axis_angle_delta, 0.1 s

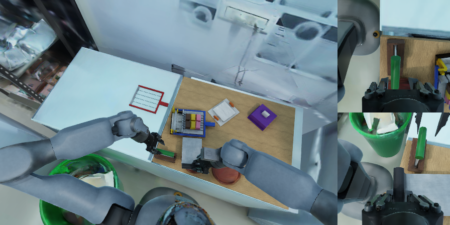R 268 -9 144, -15 37 -92, 97 25 -6, 24. L 301 159 145, 4 -45 -89, 100 8 0, 45. Camera 104 57 1068, 39 14 -91, 33 -95 0

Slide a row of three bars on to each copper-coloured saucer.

right position: 0.0 0.0 0.0; rotation: 0.29 0.93 -0.23 0.1; gripper: 0.0
left position: -0.6 0.3 -0.1; rotation: -0.08 0.22 -0.97 0.2; gripper: 4.6
